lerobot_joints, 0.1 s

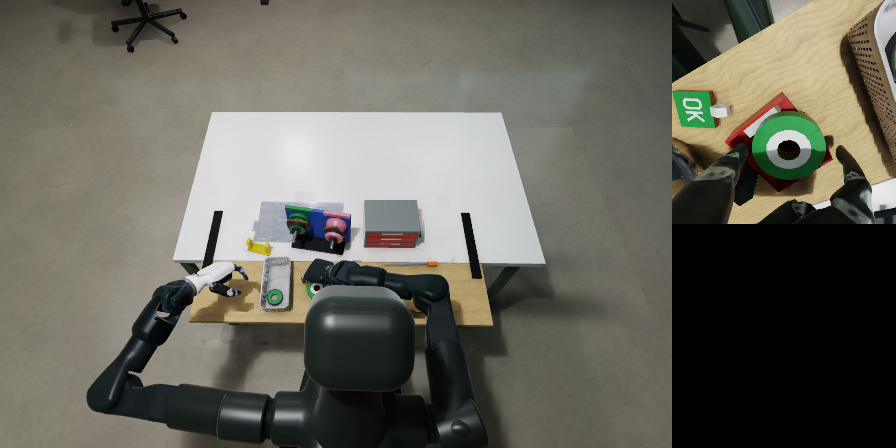R joints -76 -13 81 14 -16 16 29, 422 115 44, 0 -3 -100, 43 90 -3, 77, tips 8 76 177, 7 169 187, -5 90 119, -23 94 124, -42 95 121. L joints -18 76 -9 -18 -11 12 -35, 368 326 175, -14 -48 -87, 97 -24 -2, 39, tips -14 106 165, -14 169 173, 1 110 113, 22 112 112, 38 116 113. Camera -89 12 1257, 53 4 -85, 4 -100 -1
{"right_j1.pos": -76.1, "right_j2.pos": -12.9, "right_j3.pos": 80.8, "right_j4.pos": 14.5, "right_j5.pos": -16.3, "right_j6.pos": 15.7, "right_j7.pos": 28.6, "right_grip.pos": 85, "right_thumb_x.pos": 7.8, "right_thumb_y.pos": 76.3, "right_thumb_z.pos": 176.8, "right_index_x.pos": 7.3, "right_index_y.pos": 169.3, "right_index_z.pos": 186.9, "right_middle_x.pos": -4.5, "right_middle_y.pos": 90.0, "right_middle_z.pos": 119.5, "right_ring_x.pos": -23.4, "right_ring_y.pos": 94.1, "right_ring_z.pos": 124.4, "right_little_x.pos": -42.0, "right_little_y.pos": 95.4, "right_little_z.pos": 121.2, "left_j1.pos": -18.0, "left_j2.pos": 76.2, "left_j3.pos": -9.0, "left_j4.pos": -17.6, "left_j5.pos": -11.3, "left_j6.pos": 11.7, "left_j7.pos": -35.1, "left_grip.pos": 42, "left_thumb_x.pos": -14.0, "left_thumb_y.pos": 106.3, "left_thumb_z.pos": 165.2, "left_index_x.pos": -13.8, "left_index_y.pos": 169.1, "left_index_z.pos": 173.0, "left_middle_x.pos": 1.0, "left_middle_y.pos": 109.8, "left_middle_z.pos": 112.6, "left_ring_x.pos": 21.6, "left_ring_y.pos": 111.8, "left_ring_z.pos": 112.4, "left_little_x.pos": 37.8, "left_little_y.pos": 115.5, "left_little_z.pos": 112.8}

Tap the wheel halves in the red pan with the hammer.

{"right_j1.pos": -78.5, "right_j2.pos": -16.1, "right_j3.pos": 79.7, "right_j4.pos": 10.7, "right_j5.pos": -15.8, "right_j6.pos": 13.5, "right_j7.pos": 29.7, "right_grip.pos": 91, "right_thumb_x.pos": 7.8, "right_thumb_y.pos": 76.4, "right_thumb_z.pos": 176.8, "right_index_x.pos": 7.4, "right_index_y.pos": 168.8, "right_index_z.pos": 187.0, "right_middle_x.pos": -4.5, "right_middle_y.pos": 90.0, "right_middle_z.pos": 119.5, "right_ring_x.pos": -23.4, "right_ring_y.pos": 94.1, "right_ring_z.pos": 124.4, "right_little_x.pos": -41.9, "right_little_y.pos": 95.4, "right_little_z.pos": 121.0, "left_j1.pos": -18.0, "left_j2.pos": 76.2, "left_j3.pos": -9.0, "left_j4.pos": -17.6, "left_j5.pos": -11.3, "left_j6.pos": 11.7, "left_j7.pos": -35.1, "left_grip.pos": 46, "left_thumb_x.pos": -14.0, "left_thumb_y.pos": 106.4, "left_thumb_z.pos": 165.1, "left_index_x.pos": -13.8, "left_index_y.pos": 168.7, "left_index_z.pos": 173.0, "left_middle_x.pos": 1.0, "left_middle_y.pos": 109.8, "left_middle_z.pos": 112.6, "left_ring_x.pos": 21.6, "left_ring_y.pos": 111.8, "left_ring_z.pos": 112.3, "left_little_x.pos": 37.8, "left_little_y.pos": 115.5, "left_little_z.pos": 112.7}
